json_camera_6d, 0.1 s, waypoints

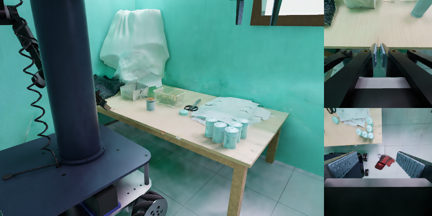R 252 -225 600, 1 92 40, 73 26 -63, 84. L -293 -1 1181, 44 46 77, 78 23 -59, 9. Camera 452, 0 -93 -36
{"right": {"position": [0.252, -0.225, 0.600], "rotation": [0.686, -0.293, 0.665, 0.727, 0.265, -0.633], "gripper": 0.084}, "left": {"position": [-0.293, -0.001, 1.181], "rotation": [0.448, -0.858, 0.253, 0.776, 0.232, -0.586], "gripper": 0.009}}

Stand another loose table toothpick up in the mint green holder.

{"right": {"position": [0.252, -0.225, 0.600], "rotation": [0.687, -0.294, 0.665, 0.727, 0.266, -0.633], "gripper": 0.084}, "left": {"position": [-0.293, 0.008, 1.184], "rotation": [0.448, -0.857, 0.256, 0.777, 0.231, -0.585], "gripper": 0.012}}
